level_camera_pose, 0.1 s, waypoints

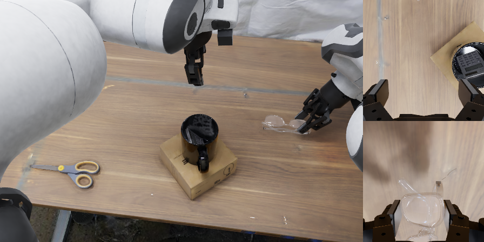R 354 820 559, -48 86 -15, -12 -23 -97, 44. L 40 544 522, 17 97 17, -9 19 -98, 76. Camera 878, 0 82 57, 100 0 0
R589705390452586485488477403044 L510636381517597517491519402076

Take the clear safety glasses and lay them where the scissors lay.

R589710392451586487489479403004 L510635380518597517490519402076
